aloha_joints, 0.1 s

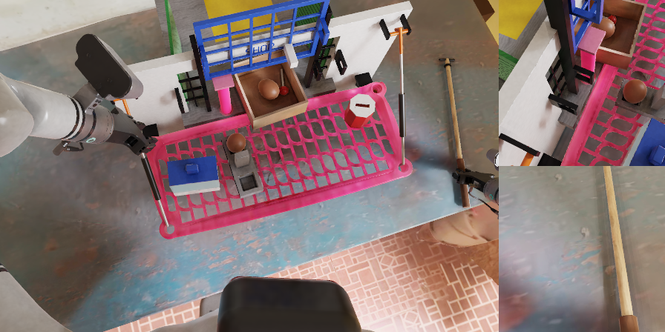R joints 21 74 -123 -35 -65 -35 -230, 410 -521 22, 53 2 -85, 1 -100 -2, 15. L joints -51 -57 87 95 87 106 181, 365 225 347, 27 -23 -94, -74 -67 -5, 32. Camera 117 27 992, 29 1 -96, 3 -100 0
[-0.898, -0.989, 1.510, 1.660, 1.527, 1.853, 3.153, 0.50, 0.360, 1.294, -2.139, -0.609, -1.130, -0.604, -4.007, 0.24]

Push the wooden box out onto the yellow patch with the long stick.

[-0.898, -0.989, 1.510, 1.660, 1.527, 1.853, 3.153, 0.50, 0.306, 1.133, -2.174, -0.835, -1.151, -0.615, -3.849, 0.00]
